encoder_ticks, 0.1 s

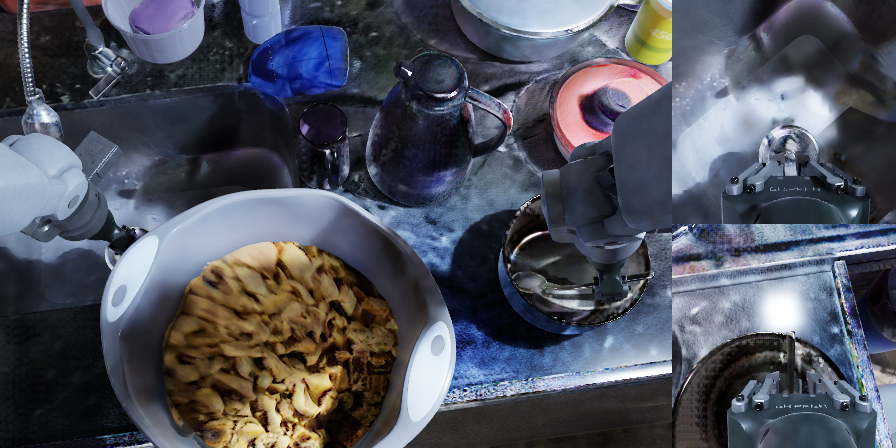R joints -123 -71 29 110 -106 25 14, 348 -399 244, -5 -31 -95, -99 16 0, 33. L joints 150 70 -45 -74 -120 20 12, 531 236 136, 12 -10 -99, -65 -76 0, 13. Camera 81 -11 1168, 40 -5 -92, -13 -99 0
643,1243,2378,3302,843,2333,2206,33,3749,2840,1540,1209,688,2271,2181,13

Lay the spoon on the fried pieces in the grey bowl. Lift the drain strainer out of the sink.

639,1246,2377,3300,843,2331,2203,34,3750,2838,1540,1205,689,2267,2177,0
